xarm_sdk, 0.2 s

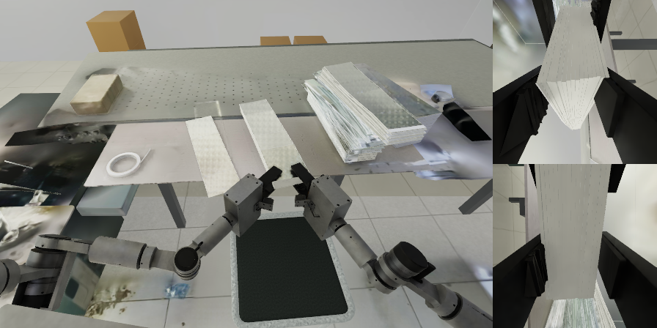R 561 -63 68, 85 53 -2, 2 1 100, 40. L 541 -2 69, 83 -56 -1, 0 1 -100, 37. Base. Head 8 46. Camera 126 8 549, 69 11 -72, 14 -99 -2
right.set_servo_cartesian([561.2, -62.7, 68.2, 91.0, -0.1, 122.0])
right.set_gripper_position(467)
left.set_servo_cartesian([541.1, -2.5, 69.3, -90.6, 0.4, -124.0])
left.set_gripper_position(442)
base.move(0.0, 0.0, 0.0)
head.move(7.9, 45.9)

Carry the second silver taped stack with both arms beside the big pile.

right.set_servo_cartesian([565.6, -72.3, 67.2, 91.2, -0.1, 121.1])
right.set_gripper_position(0)
left.set_servo_cartesian([546.3, -11.8, 68.2, -90.7, 0.2, -124.8])
left.set_gripper_position(0)
head.move(7.9, 45.7)
